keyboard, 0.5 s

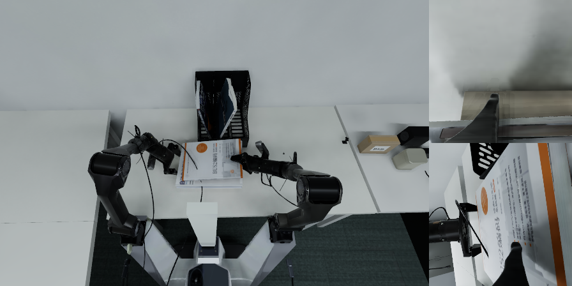R 106 869 420, -77 50 39, 50 86 -11, 55. L -158 942 441, 48 88 -5, 8 1 100, 87. Camera 976, 1 86 51, 100 -1 0

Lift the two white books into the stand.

R> a11 r23 w2 l1 x55 L> a1 x1
